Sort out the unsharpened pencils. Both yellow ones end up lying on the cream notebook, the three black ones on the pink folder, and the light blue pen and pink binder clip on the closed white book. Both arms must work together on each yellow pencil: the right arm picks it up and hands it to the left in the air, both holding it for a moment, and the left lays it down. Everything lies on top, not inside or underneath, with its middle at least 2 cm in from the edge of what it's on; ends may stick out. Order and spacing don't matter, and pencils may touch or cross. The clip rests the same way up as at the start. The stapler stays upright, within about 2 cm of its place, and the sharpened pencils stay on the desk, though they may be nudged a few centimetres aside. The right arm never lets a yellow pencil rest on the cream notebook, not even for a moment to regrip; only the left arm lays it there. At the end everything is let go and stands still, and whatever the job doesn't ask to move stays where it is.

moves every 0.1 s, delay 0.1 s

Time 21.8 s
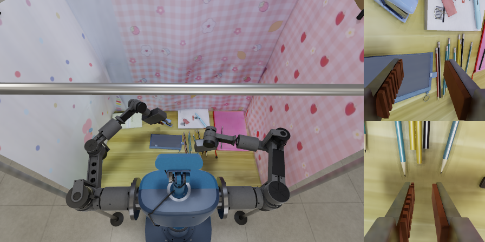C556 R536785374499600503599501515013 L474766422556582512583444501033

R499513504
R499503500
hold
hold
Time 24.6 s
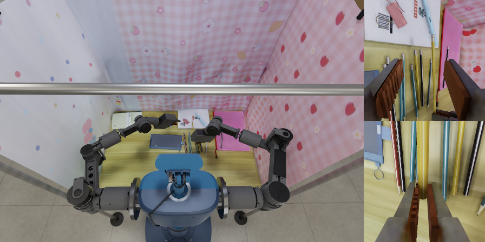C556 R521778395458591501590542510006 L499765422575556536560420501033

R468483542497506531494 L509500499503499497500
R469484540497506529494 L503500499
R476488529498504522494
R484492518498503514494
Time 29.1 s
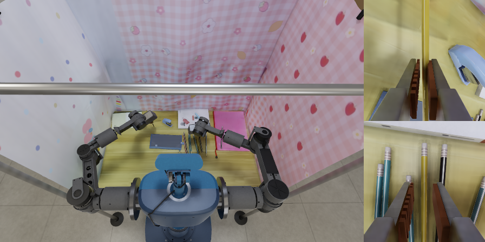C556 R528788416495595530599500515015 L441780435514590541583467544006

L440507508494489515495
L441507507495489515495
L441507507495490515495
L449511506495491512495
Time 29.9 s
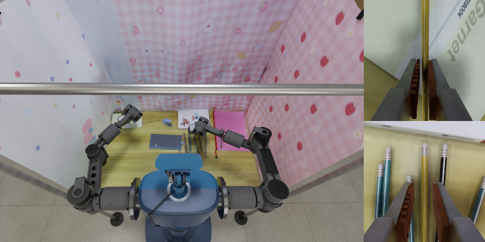C556 R528787416495595530599500515014 L403791439476593529576499565006

L499516500
L500508500
hold
hold
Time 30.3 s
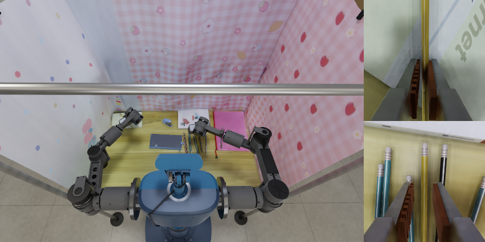C556 R528787416495595530599500515014 L403795439476593529576499565006

hold
R499509508 L500500500500500500514
R498518517500501500500 L500500500500500500513
R498520513 L501488500
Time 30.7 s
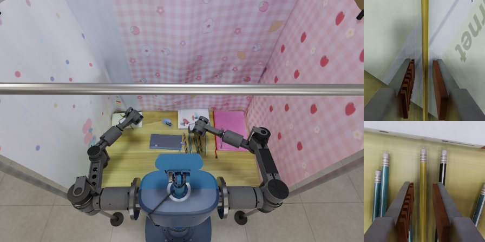C556 R528791421496595530599500515014 L403795439476593529576499565020

R498519508 L502476499
R498515505 L511469496499504498500
R498512503 L520467493498508497500
R499506501500500501485 L531473488497512495504
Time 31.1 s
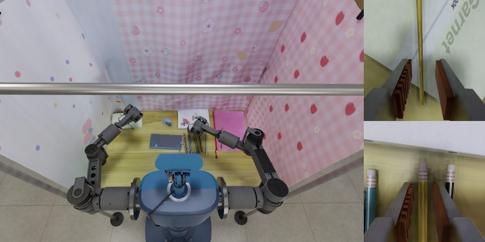C556 R527797423496595530599500514014 L408784438480593529580498560019

R500502500500500501485 L540480485497516492500
R501500500500500500494 L546481483496518491505
R500500500500500500494 L549479481496519491500
R499500500500500500494 L548480481496518491500
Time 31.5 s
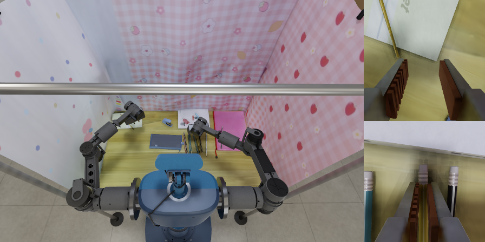C556 R527798423495595530599501515006 L427775430499596526592491537026

L545482483496517492500
L534487488497513494500
L523491492498508496500
L511496496499504498500
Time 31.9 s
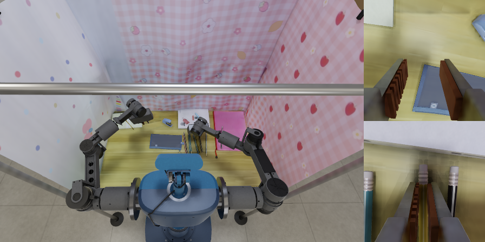C556 R527798423495595530599501515006 L442770425512597521597484519026

L503499499
hold
hold
R500489500 L511499508506497497500
R500477500 L522498516512494494500
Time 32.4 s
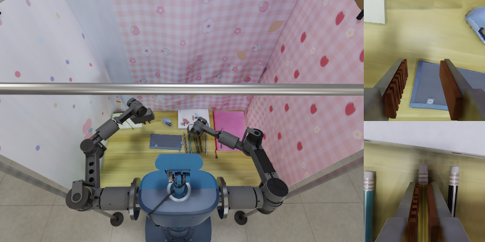C556 R527796423495595530599501515006 L445768426515596525596480519026

R495467504500501506494 L538496521517494488500
R491462508499502513494 L551495523520494484500
R485467514499504522494 L557495509518497481500
R479474519498505530494 L561496496514501479500
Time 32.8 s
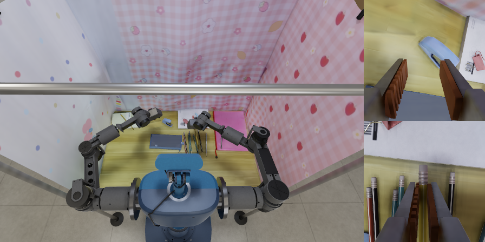C556 R522782426478593529597520512006 L465766434532580550587454519026

R478479520498505532494 L559497484510504479500
R478480520498505532494 L557497475508505479500
R480482519498505531494 L553497471506506481500
R481484519497505529494 L549498470504507482500
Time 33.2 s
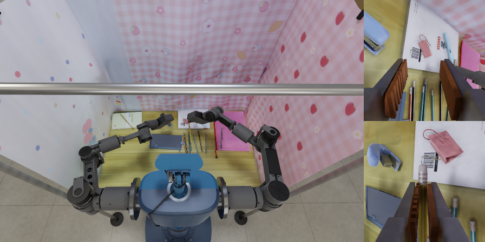C556 R512773434439574529578563505006 L490765425557559557569428506027

R486489513498504521494 L536499477503506486500
R489492508498503515494 L524499483502504491500
R495496504499501507494 L511500492501502496500
L503500497
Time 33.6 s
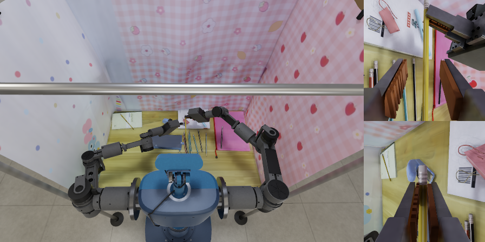C556 R508770439425559531562579500006 L501765418569548554558418500027

L500500500
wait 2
L506504504
L512508509
L515510510
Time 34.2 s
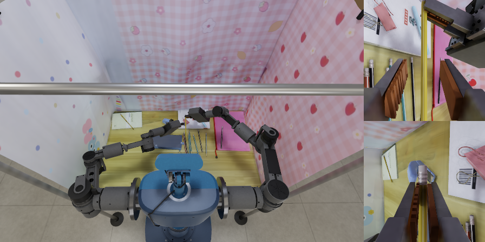C556 R508770439425559530562579500006 L504766420569548554558418499027

L516510510
L513508508499500500495
L511507507499500500495
L506504504500500500477
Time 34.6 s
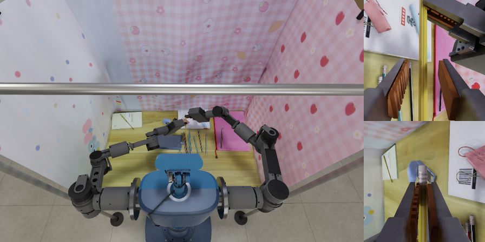C556 R508770439425559530562579500006 L509770424569549554558419500023

L502501500500500500478
L500500500500500500495
L500500500500500500495
L500500500500500500495
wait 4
R500501500500500500514
R500501500500500500513
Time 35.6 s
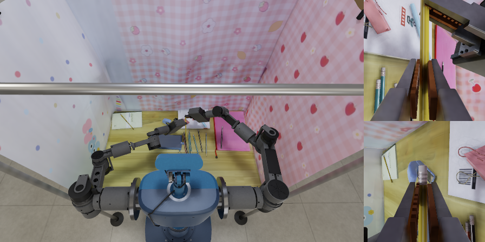C556 R508770439425559530562579500014 L509770424569549554558418500006

hold
hold
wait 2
R510492496
R520485491
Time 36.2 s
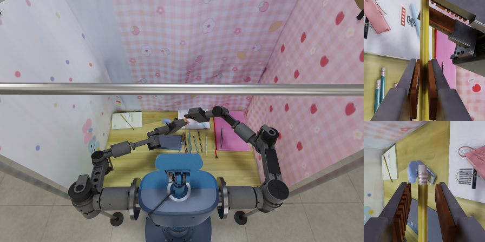C556 R508769437425559530561579500019 L509770424569549554558418500006

R533490478500499489500 L487502503499497503495
R538498464498497479500 L474504507498495506495
R534509459499495471500 L458506511496493510495
R528519457498494467500 L446507514495491513495
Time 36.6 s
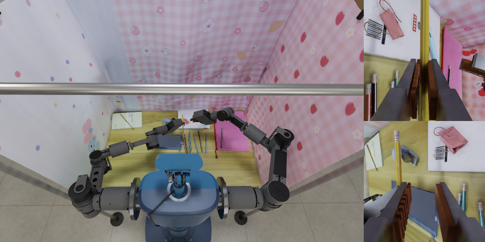C556 R523768424442578526580560500019 L499772426561556556564424507006

R523520456498494467495 L442507515495490514495
R523521455498494467496 L440507515495489515495
R521525460497494469500 L439507515495489515495
R518528465497494472500 L439507515495490514495
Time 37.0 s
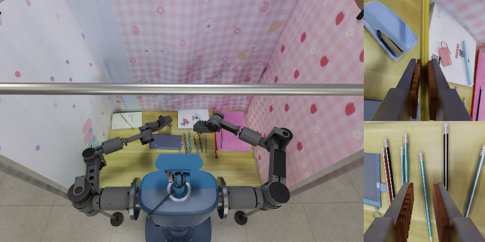C556 R533778405484597518599515507015 L474775432537572559577441523006

R509527483499497484500 L439508515494489514495
R501524501500499495500 L439508515494489515495
R500514504 L441507514495490515495
R499504500 L441507514495490514495
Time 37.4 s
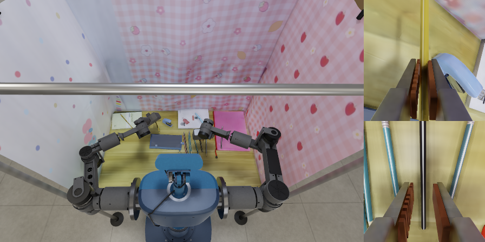C556 R535788401498599517600500510015 L447779438511582556583461540006

L440507514494489514495
L440507514494489515495
L442507514495490515495
L442507513495490515495
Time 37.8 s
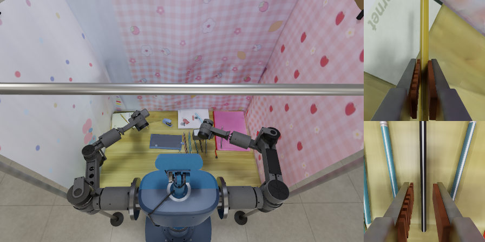C556 R535788401498599517600500510015 L421782444484586549582483555006

L449511511495491513495
L457514510496492510495
L476521506498495506495
L493527501
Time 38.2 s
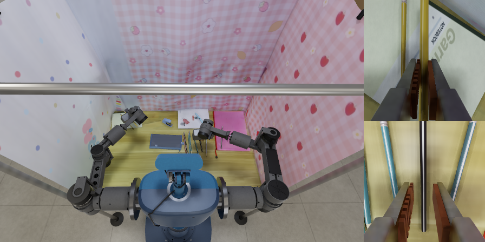C556 R535788401498599517600500510015 L402787448465584541576500566006

L500523500
L500516500
L501508500
L500502500
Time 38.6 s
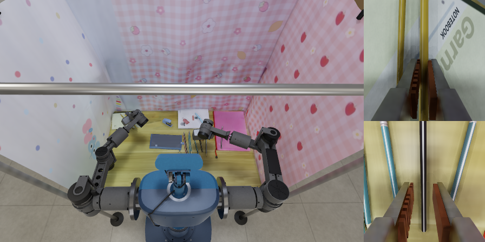C556 R535788401498599517600500510015 L403795448466585541576500565006

hold
hold
R500509506 L500500500500500500514
R499519512 L500500500500500500513
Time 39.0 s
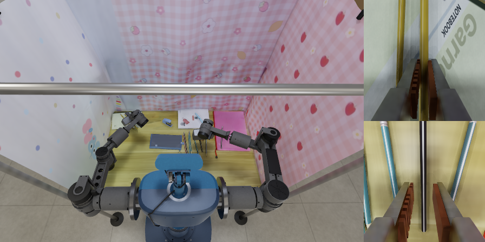C556 R535789403498599517600500510015 L403795448466585541576500565014

R498520509 L501488500500500500505
R498518505 L501475499
R500514504 L511468493498505497507
R500511503 L521468487495509495507
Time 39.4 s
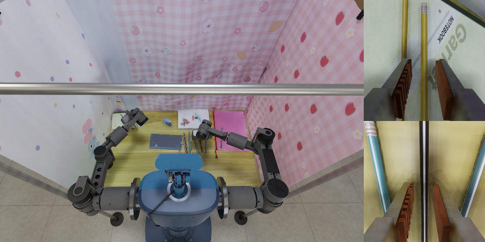C556 R535796406498599517600500510015 L405787447468586541578499562024

R500506501500499500485 L531474481493513492514
R499502500500499500485 L541480476492516490512
R500500500500500500494 L545481472491518489516
R500500500500500500494 L548480470490519489513
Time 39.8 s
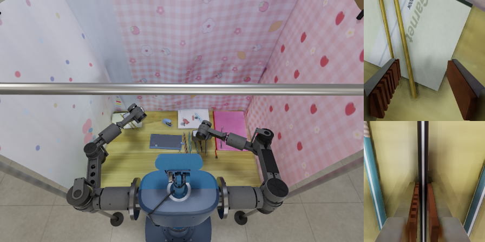C556 R534798406498598517599500511006 L422777437490593535590494543048

R500501500500500500494 L545482472491517489515
L545482473491517489512
L533486480493513492509
L523490486496508495506
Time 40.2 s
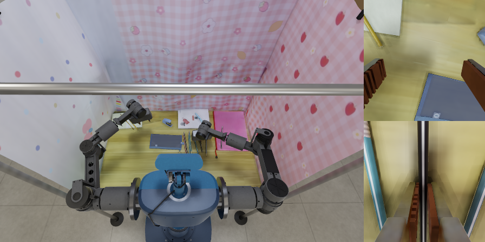C556 R534798406498598517599500511006 L440770426511597523596484521067

L511496493498504498500
L503499498
hold
hold
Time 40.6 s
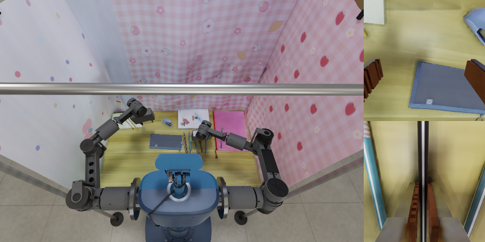C556 R534798406498598517599500511006 L443769425513597521597483518068

R500488500
R500477500
R515473507
R529473514500502500494
R544483521500504500494
